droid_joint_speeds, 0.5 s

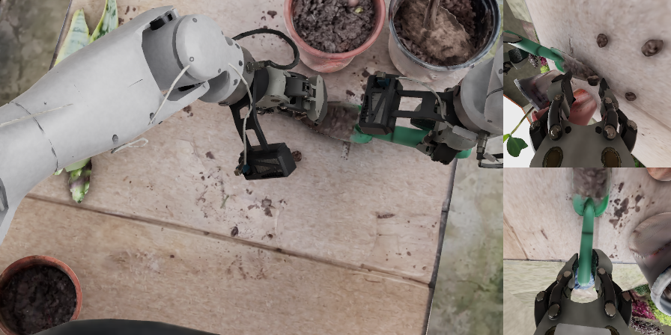R joints -6 -63 -14 -57 -29 -53 43, 486 -169 59, -8 21 -98, 100 2 -7, 23. L joints 29 -77 -14 -46 154 -13 41, 498 -4 27, 13 -63 -76, -15 75 -65, 45. Camera 202 -6 1024, 19 5 -98, 25 -97 0

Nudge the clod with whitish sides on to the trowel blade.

[0.04, -0.02, -0.08, 0.00, 0.03, 0.03, -0.04, 1.00, -0.01, 0.01, -0.01, -0.06, 0.00, -0.06, -0.01, 0.63]
